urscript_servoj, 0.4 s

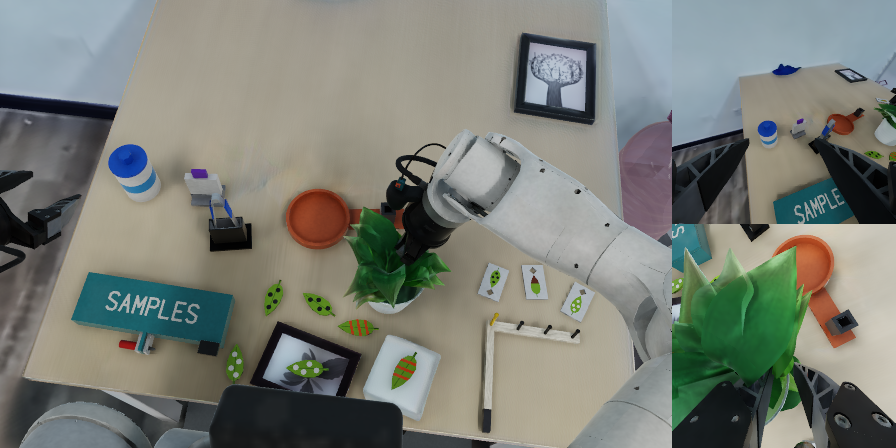R joints -8 -48 -8 -88 49 54 43, 419 -90 86, -7 31 -95, 93 -33 -18, 20. L joints 129 -42 -152 -120 -39 53 -48, 356 415 285, 77 -29 -57, -34 -94 1, 80. Camera 20 -25 988, 43 6 -90, 13 -99 0
servoj([-0.1478, -0.8408, -0.1463, -1.5404, 0.8626, 0.9400, 0.7554]) # right
rq_move(190) # right
servoj([2.2515, -0.7379, -2.6541, -2.0900, -0.6827, 0.9311, -0.8361]) # left
rq_move(0) # left

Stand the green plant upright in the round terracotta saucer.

servoj([-0.1409, -0.8473, -0.1545, -1.5344, 0.8572, 0.9388, 0.7620]) # right
rq_move(255) # right
